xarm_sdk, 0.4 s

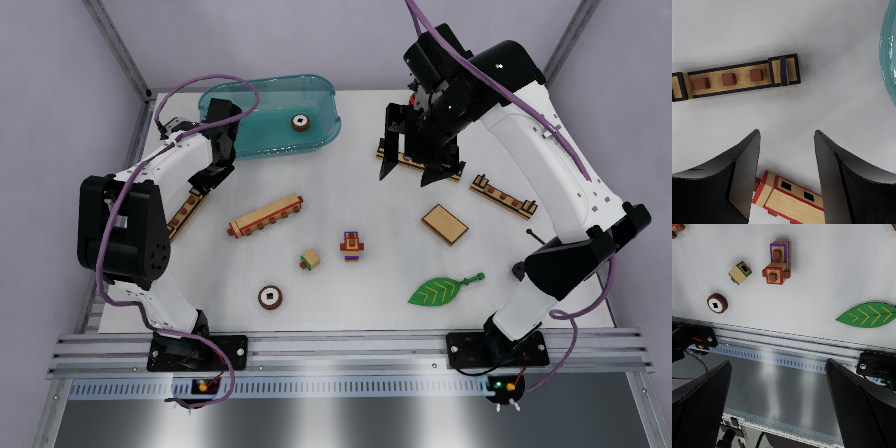R 240 -98 297, 22 29 -93, -1 -95 -30, 73. L 366 317 100, 35 54 -76, 81 -58 -4, 43. Camera -165 17 872, 48 0 -88, -1 -100 -1
right.set_servo_cartesian([240.2, -98.4, 297.1, -161.9, -12.1, -4.7])
right.set_gripper_position(720)
left.set_servo_cartesian([366.4, 316.9, 100.1, -176.9, -40.1, 52.3])
left.set_gripper_position(427)

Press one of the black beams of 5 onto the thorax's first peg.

right.set_gripper_position(731)
left.set_servo_cartesian([349.8, 294.1, 96.7, -174.9, -30.4, 31.5])
left.set_gripper_position(600)
